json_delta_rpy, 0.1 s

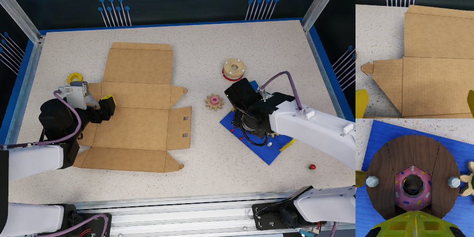R 276 -233 44, 34 -24 -91, -57 -82 1, 0. L 378 262 82, 90 -23 -37, -19 -97 14, 93. Camera -1 6 696, 42 -1 -91, -5 -100 -1

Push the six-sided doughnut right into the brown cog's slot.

{"right": {"position": {"x": -4.1, "y": 2.2, "z": -0.3}, "rotation": {"roll": 0.1, "pitch": 0.2, "yaw": 1.1}}}
